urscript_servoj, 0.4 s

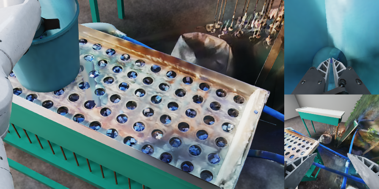R joints -62 -27 71 -104 73 53 -8, 554 -292 240, 78 22 -59, 29 -96 2, 82. L joints 0 -47 22 -24 -120 48 13, 617 573 152, 47 28 -83, 50 -87 -1, 5. Camera 3 2 865, 57 23 -79, 36 -93 -2
servoj([-1.0761, -0.4689, 1.2464, -1.8164, 1.2735, 0.9193, -0.1338]) # right
rq_move(2) # right
servoj([-0.0077, -0.8185, 0.3779, -0.4143, -2.0891, 0.8365, 0.2186]) # left
rq_move(239) # left

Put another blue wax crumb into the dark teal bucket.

servoj([0.0078, -0.8421, 0.3805, -0.3761, -2.0897, 0.8402, 0.2100]) # left
rq_move(190) # left
